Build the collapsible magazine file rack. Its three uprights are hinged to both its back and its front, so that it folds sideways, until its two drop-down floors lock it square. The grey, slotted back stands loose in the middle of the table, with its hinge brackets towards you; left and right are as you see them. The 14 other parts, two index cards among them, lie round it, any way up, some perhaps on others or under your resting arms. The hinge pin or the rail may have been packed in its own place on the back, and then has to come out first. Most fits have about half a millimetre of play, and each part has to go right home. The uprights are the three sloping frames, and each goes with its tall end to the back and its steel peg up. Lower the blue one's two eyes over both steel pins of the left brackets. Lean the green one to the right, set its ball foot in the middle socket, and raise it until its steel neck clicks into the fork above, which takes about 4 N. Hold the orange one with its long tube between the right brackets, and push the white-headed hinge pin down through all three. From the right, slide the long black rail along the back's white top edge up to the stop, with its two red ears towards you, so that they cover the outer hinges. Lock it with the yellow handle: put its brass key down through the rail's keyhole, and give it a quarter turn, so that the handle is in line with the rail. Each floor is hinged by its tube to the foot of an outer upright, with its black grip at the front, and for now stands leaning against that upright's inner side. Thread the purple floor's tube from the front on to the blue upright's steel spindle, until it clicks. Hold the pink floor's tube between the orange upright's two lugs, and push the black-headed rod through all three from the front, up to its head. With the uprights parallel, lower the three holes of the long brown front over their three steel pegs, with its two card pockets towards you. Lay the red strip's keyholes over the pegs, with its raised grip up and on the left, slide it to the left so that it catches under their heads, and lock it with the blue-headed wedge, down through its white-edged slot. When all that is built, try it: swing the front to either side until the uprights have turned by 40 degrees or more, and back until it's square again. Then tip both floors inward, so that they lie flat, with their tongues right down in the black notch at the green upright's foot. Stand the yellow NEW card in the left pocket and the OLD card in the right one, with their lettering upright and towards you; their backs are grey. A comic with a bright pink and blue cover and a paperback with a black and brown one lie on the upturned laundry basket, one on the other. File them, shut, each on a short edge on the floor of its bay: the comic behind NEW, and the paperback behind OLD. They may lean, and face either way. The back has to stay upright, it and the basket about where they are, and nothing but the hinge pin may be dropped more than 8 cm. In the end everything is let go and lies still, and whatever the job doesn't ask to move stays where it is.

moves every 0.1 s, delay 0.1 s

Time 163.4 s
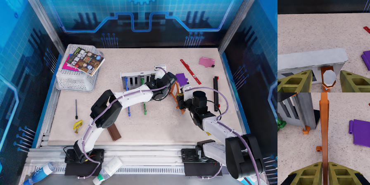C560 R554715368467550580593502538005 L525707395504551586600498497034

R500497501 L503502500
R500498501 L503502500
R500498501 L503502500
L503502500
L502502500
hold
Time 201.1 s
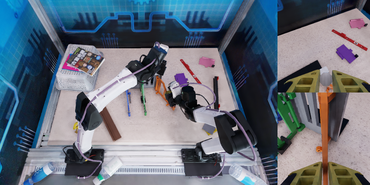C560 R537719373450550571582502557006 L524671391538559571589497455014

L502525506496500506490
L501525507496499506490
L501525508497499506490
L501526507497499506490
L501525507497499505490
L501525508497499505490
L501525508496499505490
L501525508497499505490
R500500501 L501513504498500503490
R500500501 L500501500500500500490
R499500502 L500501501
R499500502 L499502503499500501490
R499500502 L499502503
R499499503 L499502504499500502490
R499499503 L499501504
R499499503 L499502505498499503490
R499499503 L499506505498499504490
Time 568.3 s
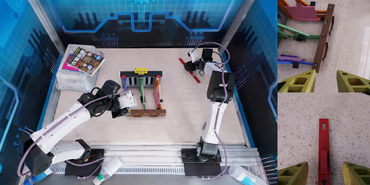C560 R580735440468570564589500545040 L482695338555581522525509404025

R495513511
R498506508
R499502505
R500499502
hold
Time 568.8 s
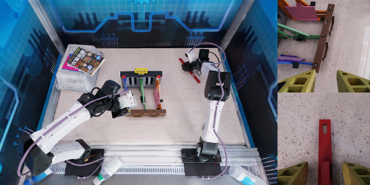C560 R579738442468570564589500545040 L482695338555581522525509404025

hold
hold
R499499501500500500460 L499507498491499493475
R499499501500500500460 L499513496483497486475
R499499500500500500481 L488529499471491479491
R499501499499500500493 L479542501463486475500
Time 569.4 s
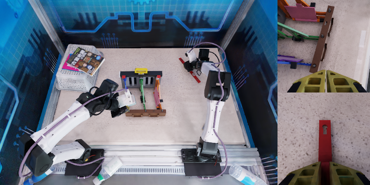C560 R579738442468570564589499545008 L480697339560578517530497405000

R499501499499500500493 L473551506459481472500
R499501499499500500493 L474551508459479469500
R499489497 L480552508461478469500
R499479496497500500493 L486553509463478471500
R497467494 L501550505468483476500
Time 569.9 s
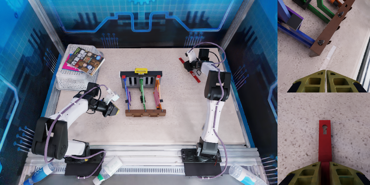C560 R579737442468570564589500545008 L466723344577564502551441437000

R496456494498498500493 L512547503472488480500
R484448485499494499493 L521526500483494486500
R474439477501490498493 L524510498492497490500
R459423468504484497492 L520496496497499492500
R449415459507480497493 L513495494497500494500
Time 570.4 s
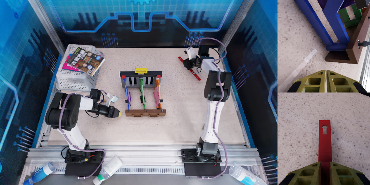C560 R571723439466572561586498551008 L471736347584554498548424457000

R444419450506478498493 L506496494496499495500
R443426444505477499493 L503497491496500496500
R444434441505477500493 L502498490496500496500
R446439437504477501492 L502498489496501496500
R446441434504476502492 L502498489496501496500
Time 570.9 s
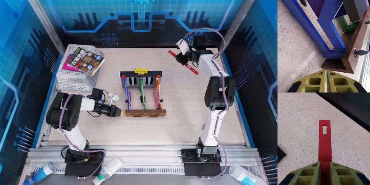C560 R552699425454567558572490568008 L472735348584554500549424457000

R445440432505476502492 L502498488496501496500
R444445426505473504492 L502498488496501496500
R442451421504471506492 L502498488496501496500
R443468416501468508492 L502498488495501496500
R445482415498466510492 L502498487495501496500
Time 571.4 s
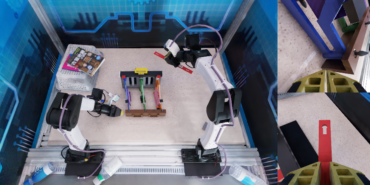C560 R528679402434560545546486588009 L472735348585553499548423457000

R450506419495468507492 L502498489496501497500
R454522425494470505492 L501499490496501497500
R457533427494475502492 L501498491497501497500
R460534430496479501492 L501498491497501497500
R466534433498484501492 L501499491497501498500
